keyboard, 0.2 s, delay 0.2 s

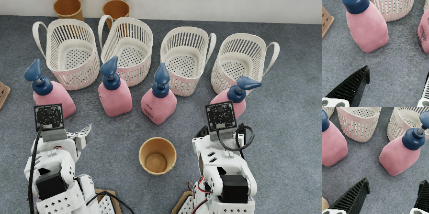R 127 407 151, 5 66 75, 96 -23 14, 59. L -159 440 150, -27 68 69, 96 15 22, 58. Camera 553, 6 90 42, 100 -6 0

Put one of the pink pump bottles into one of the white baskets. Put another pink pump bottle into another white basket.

R> a20 r10 w8 i4 q4 j4 x1 L> a10 r16 w6 i5 q4 l1 x1
